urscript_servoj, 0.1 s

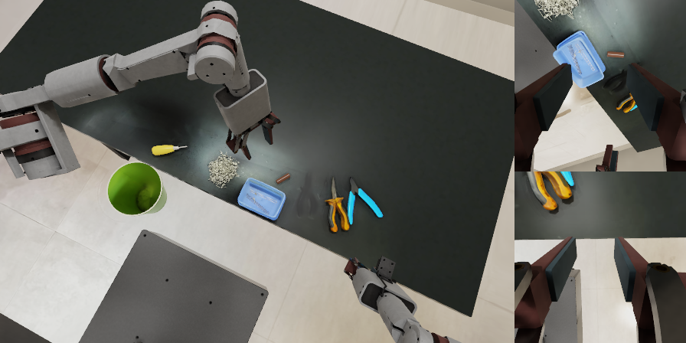R joints 114 -71 -81 -119 21 126 3, 396 -411 109, 30 -1 -95, -2 -100 1, 36. L joints -147 -113 143 -61 -45 101 -126, 526 -90 198, -9 -21 -97, 88 -48 3, 50. Camera 310 -190 831, 25 12 -96, 42 -91 0
servoj([1.9810, -1.2351, -1.4176, -2.0756, 0.3729, 2.1997, 0.0537]) # right
rq_move(139) # right
servoj([-2.5642, -1.9690, 2.4930, -1.0572, -0.7895, 1.7673, -2.1975]) # left
rq_move(92) # left

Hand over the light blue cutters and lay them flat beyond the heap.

rq_move(138) # right
servoj([-2.6192, -1.9552, 2.4090, -1.0254, -0.8246, 1.7694, -2.2751]) # left
rq_move(87) # left
